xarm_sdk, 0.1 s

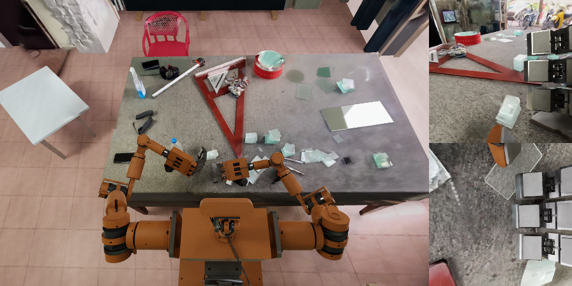R 396 -64 12, 25 -16 -96, -67 -74 -5, 25, tips -134 -59 126, -125 -86 121, -102 -114 123, -80 -139 110. L 473 175 162, 85 -15 -51, 5 -93 36, 44, tips -133 60 129, -139 111 126, -114 137 127, -89 161 115. Camera -110 28 1374, 49 1 -87, 0 -100 -1
right.set_servo_cartesian([396.2, -63.8, 12.4, -177.1, -16.7, -42.8])
right.set_gripper_position(189)
right.move_thumb(-133.8, -58.6, 125.5)
right.move_index(-124.7, -86.2, 121.4)
right.move_middle(-102.3, -114.1, 122.5)
right.move_ring(-80.3, -139.0, 109.9)
left.set_servo_cartesian([473.1, 175.4, 162.3, 144.2, -51.4, 32.6])
left.set_gripper_position(310)
left.move_thumb(-132.6, 59.6, 129.1)
left.move_index(-139.2, 111.3, 126.1)
left.move_middle(-113.8, 137.1, 126.8)
left.move_ring(-89.2, 161.2, 115.3)

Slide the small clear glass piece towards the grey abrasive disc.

right.set_servo_cartesian([385.3, -61.1, 13.3, -177.1, -16.7, -40.3])
right.set_gripper_position(186)
right.move_thumb(-134.0, -58.3, 125.8)
right.move_index(-124.4, -86.1, 122.1)
right.move_middle(-102.8, -114.5, 122.6)
right.move_ring(-80.5, -139.1, 109.9)
left.set_servo_cartesian([473.1, 175.4, 162.1, 144.2, -51.5, 32.6])
left.set_gripper_position(302)
left.move_thumb(-132.0, 58.8, 130.0)
left.move_index(-139.3, 111.3, 126.0)
left.move_middle(-113.9, 137.2, 126.8)
left.move_ring(-89.3, 161.4, 115.3)
